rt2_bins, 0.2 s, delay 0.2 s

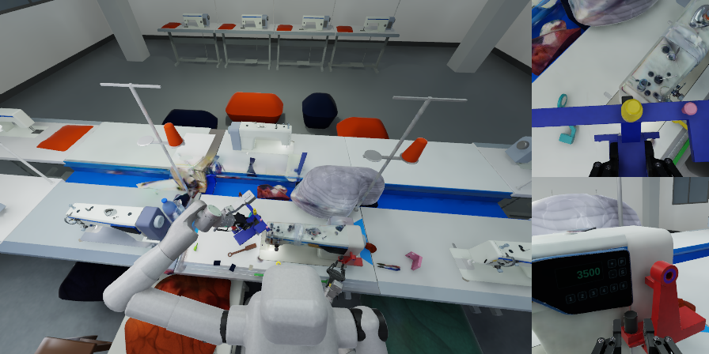R 262 -298 134, 85 -53 5, -53 -85 -3, 23. L 390 155 367, 36 -49 -79, -80 -60 0, 26. Camera -42 72 1210, 64 0 -77, -1 -100 -1

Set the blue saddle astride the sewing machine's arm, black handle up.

0 128 128 128 128 128 128 173 126 126 127 127 130 126 206
